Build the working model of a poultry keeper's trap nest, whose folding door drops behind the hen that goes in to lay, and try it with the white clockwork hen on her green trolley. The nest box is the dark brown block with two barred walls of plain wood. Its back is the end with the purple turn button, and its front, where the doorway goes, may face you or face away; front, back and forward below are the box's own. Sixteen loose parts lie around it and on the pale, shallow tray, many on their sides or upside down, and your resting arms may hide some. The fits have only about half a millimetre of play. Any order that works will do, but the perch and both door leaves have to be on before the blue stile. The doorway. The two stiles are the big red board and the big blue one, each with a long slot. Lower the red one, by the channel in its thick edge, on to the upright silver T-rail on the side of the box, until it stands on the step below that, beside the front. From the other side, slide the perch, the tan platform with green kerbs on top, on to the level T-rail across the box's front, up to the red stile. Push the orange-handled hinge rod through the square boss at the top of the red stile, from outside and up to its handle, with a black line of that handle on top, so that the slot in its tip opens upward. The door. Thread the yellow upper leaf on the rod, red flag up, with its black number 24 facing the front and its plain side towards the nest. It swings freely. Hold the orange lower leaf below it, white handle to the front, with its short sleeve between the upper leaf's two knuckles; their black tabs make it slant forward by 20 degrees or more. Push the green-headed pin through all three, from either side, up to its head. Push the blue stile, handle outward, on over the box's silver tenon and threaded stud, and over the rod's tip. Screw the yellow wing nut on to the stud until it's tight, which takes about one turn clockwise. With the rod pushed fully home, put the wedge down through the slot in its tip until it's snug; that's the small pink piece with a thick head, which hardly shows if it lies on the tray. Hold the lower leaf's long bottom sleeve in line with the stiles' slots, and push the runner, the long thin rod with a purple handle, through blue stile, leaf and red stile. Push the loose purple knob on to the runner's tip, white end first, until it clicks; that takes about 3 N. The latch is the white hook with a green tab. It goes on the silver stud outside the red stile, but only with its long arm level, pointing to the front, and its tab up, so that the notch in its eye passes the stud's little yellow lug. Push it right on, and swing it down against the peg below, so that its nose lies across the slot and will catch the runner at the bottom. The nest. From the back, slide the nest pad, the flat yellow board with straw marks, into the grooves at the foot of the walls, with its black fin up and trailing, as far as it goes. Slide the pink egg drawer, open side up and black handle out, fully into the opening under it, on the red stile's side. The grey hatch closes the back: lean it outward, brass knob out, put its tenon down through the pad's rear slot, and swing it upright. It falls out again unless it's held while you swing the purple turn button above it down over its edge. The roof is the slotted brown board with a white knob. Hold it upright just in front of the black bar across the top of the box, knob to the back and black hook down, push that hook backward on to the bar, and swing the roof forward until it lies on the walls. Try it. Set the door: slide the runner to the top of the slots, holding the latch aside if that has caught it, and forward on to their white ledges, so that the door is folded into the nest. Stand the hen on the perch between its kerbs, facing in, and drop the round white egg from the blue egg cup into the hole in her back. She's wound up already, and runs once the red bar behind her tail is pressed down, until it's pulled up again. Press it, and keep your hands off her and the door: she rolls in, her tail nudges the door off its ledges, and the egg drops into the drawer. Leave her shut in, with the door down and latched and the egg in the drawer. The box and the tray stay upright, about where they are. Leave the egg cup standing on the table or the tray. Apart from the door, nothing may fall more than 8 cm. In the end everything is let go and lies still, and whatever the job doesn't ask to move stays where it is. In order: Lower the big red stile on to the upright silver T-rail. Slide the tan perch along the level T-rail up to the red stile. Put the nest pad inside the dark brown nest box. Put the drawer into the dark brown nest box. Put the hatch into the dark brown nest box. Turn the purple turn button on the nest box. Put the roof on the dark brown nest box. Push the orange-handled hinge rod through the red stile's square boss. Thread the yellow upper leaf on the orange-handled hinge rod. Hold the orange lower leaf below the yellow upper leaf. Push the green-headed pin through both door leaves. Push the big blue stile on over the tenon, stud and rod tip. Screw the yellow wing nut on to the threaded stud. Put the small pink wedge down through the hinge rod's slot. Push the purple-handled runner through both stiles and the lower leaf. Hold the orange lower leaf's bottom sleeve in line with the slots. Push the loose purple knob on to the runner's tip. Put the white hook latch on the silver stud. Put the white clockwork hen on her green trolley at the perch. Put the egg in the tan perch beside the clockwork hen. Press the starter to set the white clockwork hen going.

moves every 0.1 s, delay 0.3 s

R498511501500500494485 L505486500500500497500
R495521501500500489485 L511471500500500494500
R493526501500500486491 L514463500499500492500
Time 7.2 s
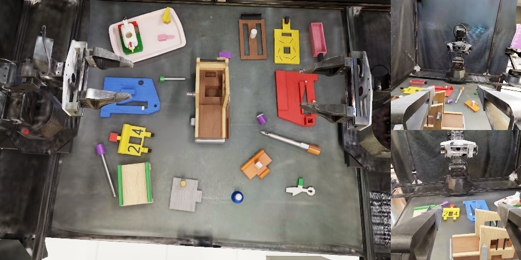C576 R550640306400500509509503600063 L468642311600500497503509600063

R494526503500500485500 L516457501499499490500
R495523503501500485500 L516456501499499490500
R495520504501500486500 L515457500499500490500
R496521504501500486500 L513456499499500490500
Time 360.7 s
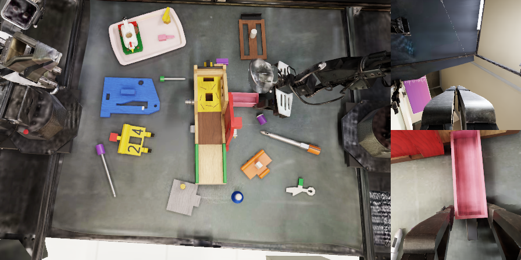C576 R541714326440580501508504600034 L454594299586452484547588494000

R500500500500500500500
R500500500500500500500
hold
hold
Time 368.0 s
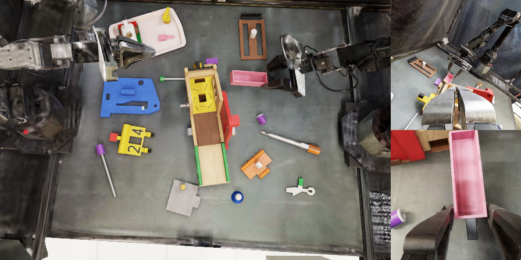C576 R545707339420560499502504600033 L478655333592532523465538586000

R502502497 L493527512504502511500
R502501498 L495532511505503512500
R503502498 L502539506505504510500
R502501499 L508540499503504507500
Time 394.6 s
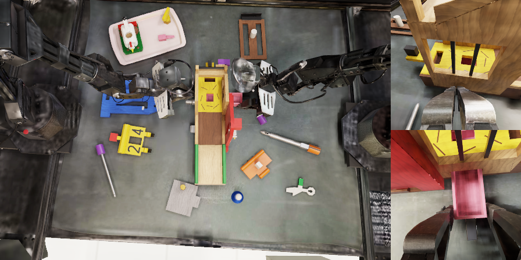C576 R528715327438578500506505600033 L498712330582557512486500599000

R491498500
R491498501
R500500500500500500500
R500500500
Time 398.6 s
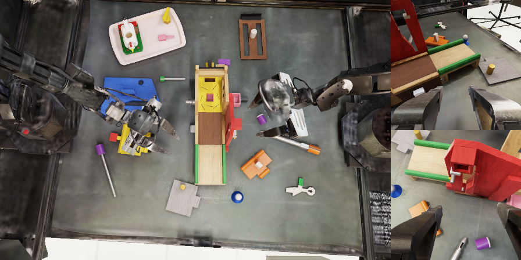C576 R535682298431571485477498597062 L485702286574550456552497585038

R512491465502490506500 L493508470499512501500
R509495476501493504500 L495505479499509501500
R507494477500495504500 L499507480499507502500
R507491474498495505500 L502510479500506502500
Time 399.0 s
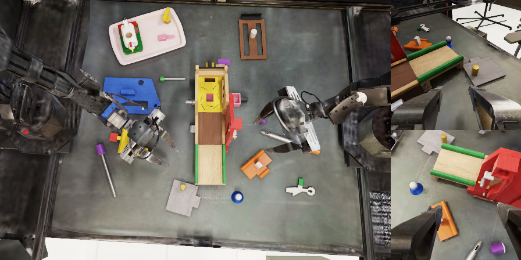C576 R538679287429567478466495594062 L484704278568550447563498578038

R506492474498495505500 L502510480500505501500
R493489480495501505500 L500506487500503501500
R480486485491507506500 L500503495
R469483488488512506500 L500503499
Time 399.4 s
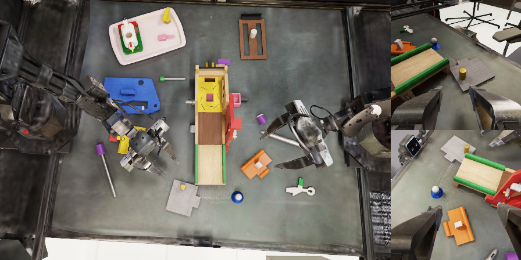C576 R541674277427561470459494591062 L484706271563550441569499573038

R463481492486516506500 L500503499
R462483496486518505500 L500502499
R463486497486518504500 L500502499
R465490498487519502500 L499503499
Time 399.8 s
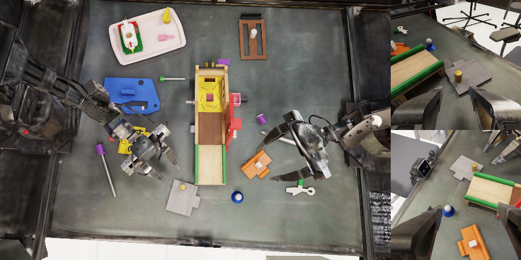C576 R533670272420553471469505595062 L484706270563550440569499572038

R468494499487519501500 L499503499
R472499499488520499500 L499503499
R475503499488521498500 L499503499
R480508498489521496500 L499502499
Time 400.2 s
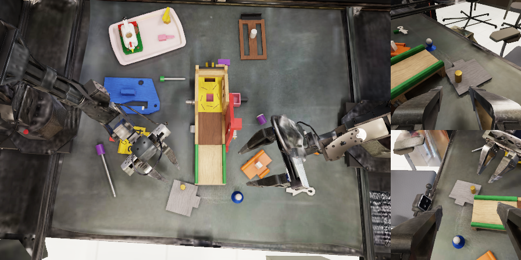C576 R522666270414547480489521597062 L484706270563550440569499572038

R483512497490520495500 L499503499
R487517497492520494500 L499503499
R491520496493520493500 L499503499
R495527496494517493500 L499502499
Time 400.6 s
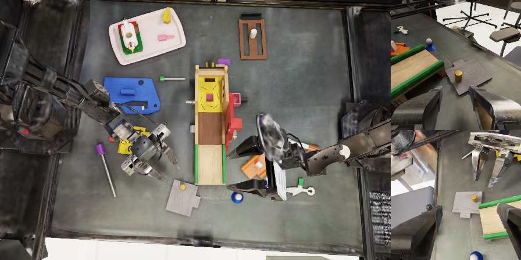C576 R515669268414550495514534593062 L484706270563550440569499572038

R497531497496514494500 L499502499
R498523500498509497500 L499502499
R498519501500504499500 L499502499
R498516501 L499502499
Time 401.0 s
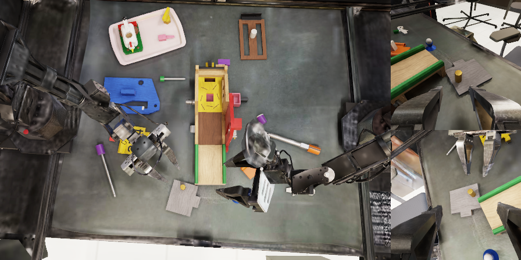C576 R513679266419559508536539584062 L484706270563550440569499572038

R499517502 L499503499
R501516502 L499502499
R502515502 L499503499
R503512502 L499502499
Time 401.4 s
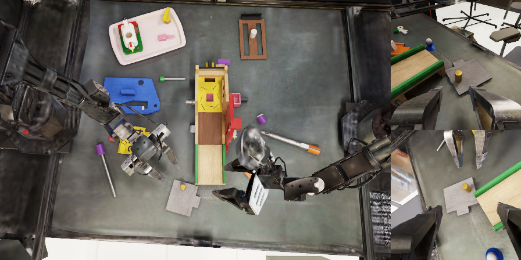C576 R512685266420559510541541582062 L484706270563550440569499572038

R503512503502500499500
R503511503 L499502499
R502511503 L499503499
R502510502 L499502499
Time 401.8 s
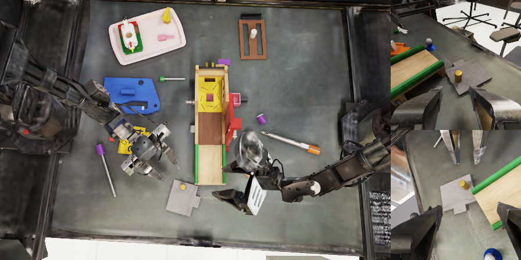C576 R512689266420560510540541582062 L484706270563550440569499572038

R503508502 L499502499
R503505503 L500503500
R503503504 L499503499
R502502504 L500502500
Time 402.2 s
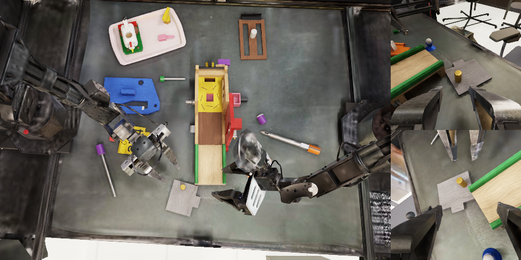C576 R512692265421560510541541582062 L484706270563550440569499572038

R502502504 L500502500
R501501503
R501501503 L500502500
R501501503 L499502499
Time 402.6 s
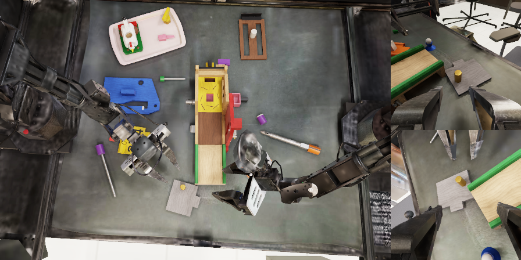C576 R513692265421560510541540582062 L484706270562550440569499572038

R501501503
R501501503
R501500503
R501501502
R501501502
R501501502
R501500502
hold
R501501502
R501501502
R501501502
hold
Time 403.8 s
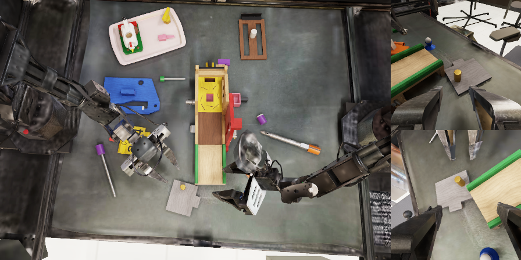C576 R513692266421560510541540582062 L484707270562551440569500572038

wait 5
L503503497
L506504494500501500500
L508506491
L510505490
L510506490
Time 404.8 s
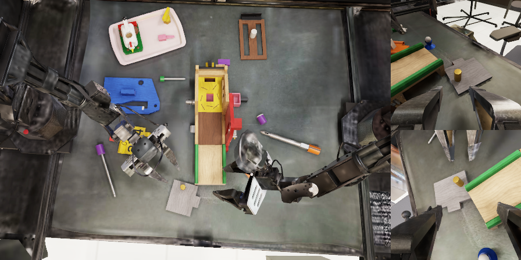C576 R513692266421560511541539583062 L484708269562551440569500572038

L509505490
L506503493
L505502494
L506502495
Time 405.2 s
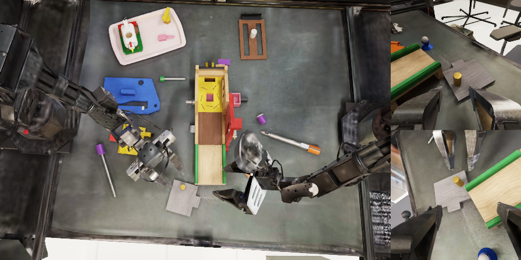C576 R513692266421560511541539583062 L487710266561551440570500571038

L506503494
L506501494
L505501495
L505500495
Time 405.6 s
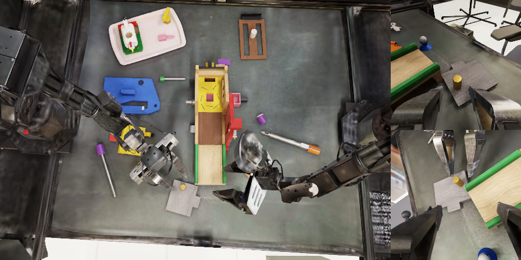C576 R513692266421560511541539583062 L489712264561551440570500572038

L505501496
L502500496
L502499498
hold
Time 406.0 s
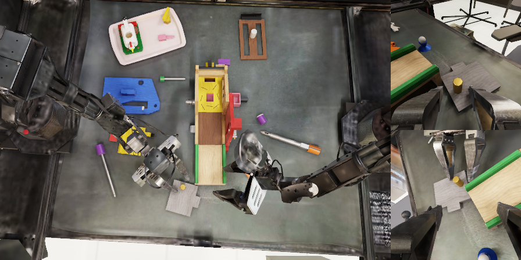C576 R513692266421560511541539583062 L490713263562551440570500572038

hold
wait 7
L500500500499501499462
L500500500499501499462
L500499500499500499476
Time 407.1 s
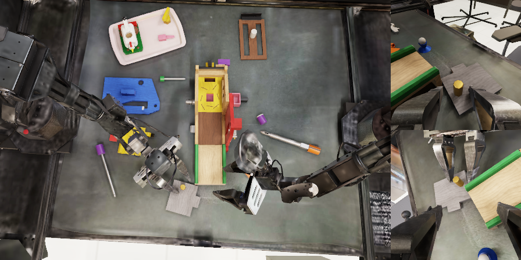C576 R513692266421560511541539583062 L491712263562551440570500572038

L501499501500499500486
L501500501500499500486
L501499501500499500486
R498478499496500504500 L501488501
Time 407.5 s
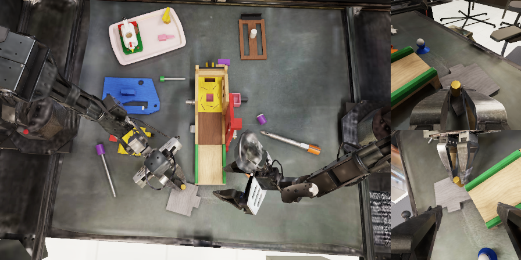C576 R513692266421560511541539583062 L491712262561550439571500571014

R496455499491500507500 L502476501
R495436500488500511500 L507460501499500495490
R494429503487500513500 L513450500498499491490
R496427505487500514500 L518441501497499487490
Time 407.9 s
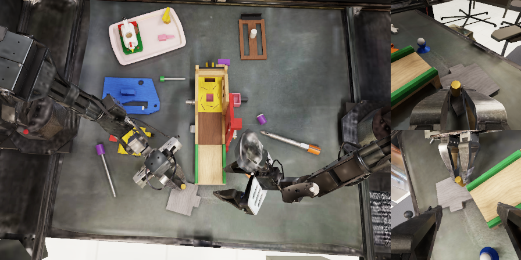C576 R513688265419559508539543581062 L491711263561551440570500571014

R499427506488500514500 L520436501495498485490
R502427507488500514500 L519432502495498484490
R504427508489499514500 L518431505495497484490
R507431510489499514500 L515429506495497484490
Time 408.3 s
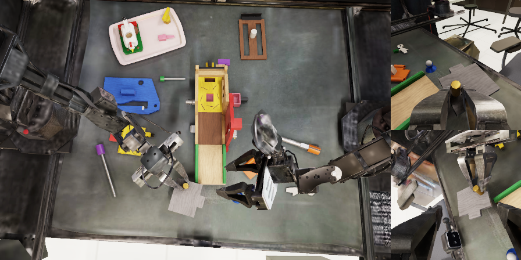C576 R513666265412548499532560573062 L495693262566542438570493571014

R509435513488499513500 L513428506494497483490
R509451517489498510500 L509436507495498485490
R508465522489498507500 L506444507496498487490
R508476525489498505500 L504448507496498488490
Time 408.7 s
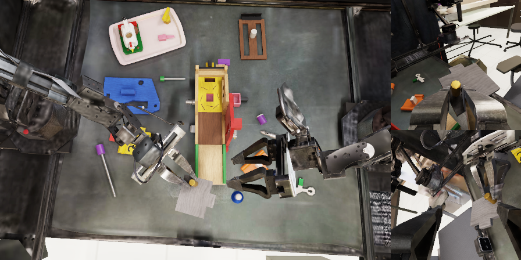C576 R516644268407534492521573564062 L499671262574527438567483572014

R508482528489499506500 L502449507496498488490
R508482529487500508500 L500449508496498488490
R509482530488500509500 L499449509495498489490
R511477535489502512500 L497441509495498487490
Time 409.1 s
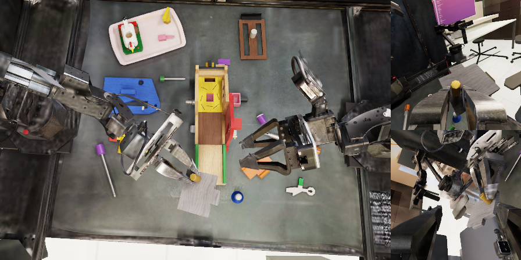C576 R519633275405526485514583554062 L499655263577514438564475573014

R513472539489503516500 L493435510495498485490
R516466542491506519500 L489431512495497484490
R517465543491508520500 L487431513495497484490
R519464542493509520500 L487436514495497485490
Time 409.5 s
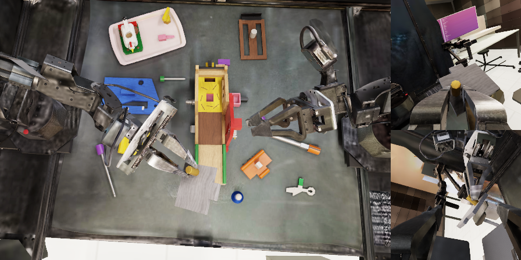C576 R523625287402510484502591542062 L497637265579500438559469575014

R520466541495510519500 L488440516495496486490
R521469539496510518500 L498457521494493493490
R521473536497510516500 L508471525494491498490
R517480529498509513500 L514484524495491501490
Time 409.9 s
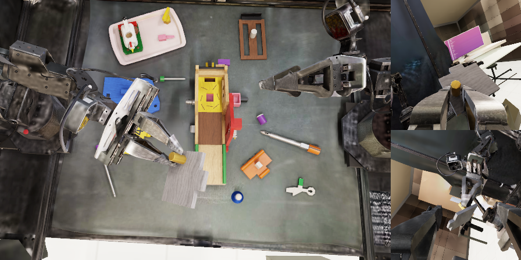C576 R529613301401485494484593534062 L491616268579484440551462577014

R513488527499509510500 L520492528493489504490
R510494527499509508500 L525499533492488507490
R508497524499508506500 L525501530493489508490
R499513522498506501500 L526505533493488509490
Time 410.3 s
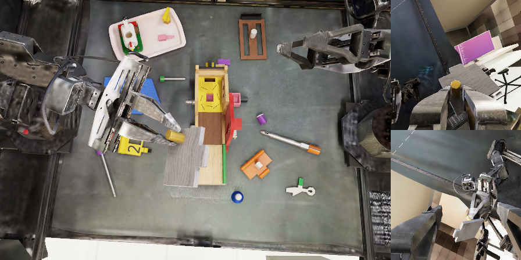C576 R535605311405469505472590533062 L493609275584480449543466584014

R491526521497505496500 L526506534492487509490
R488529519497505495500 L523506531493488508490
R487533517497504493500 L521507530493489508490
R486536515496503493500 L519507530494489508490
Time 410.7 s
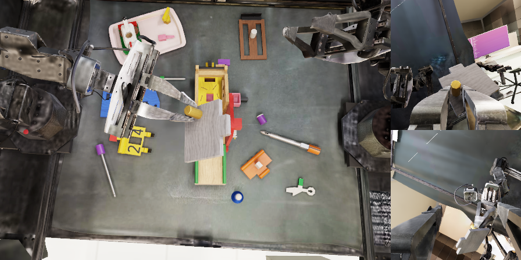C576 R536607318406467512472590533062 L501611285592485462534476591014

R485540516496503491500 L520508532493489508490
R487542517496504491500 L519509533492489508490
R488543517497504491500 L518510533492489508490
R490542516497504491500 L516509533492489508490
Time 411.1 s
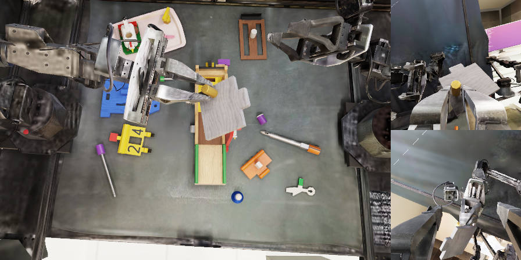C576 R532619322404476516481594529062 L507615295597492475524486596014

R492542515497504491500 L515511532492489508490
R494543515496504491500 L514512532492489508490
R494543514496503491500 L513512531492489508490
R497544514496504491500 L512512531492489508490
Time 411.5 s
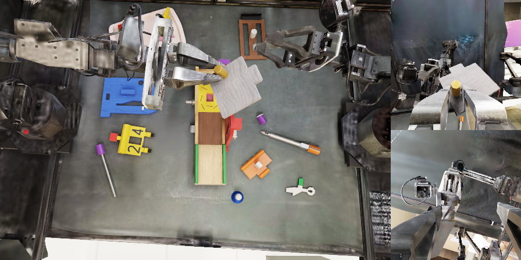C576 R528633326403488520493596526062 L512619305599501487513497599014

R499543514497504492500 L510511531492490508490
R499543513497504491500 L509512531492490508490
R501543513497504491500 L508512530492490508490
R503544512496504491500 L507513529492490508490
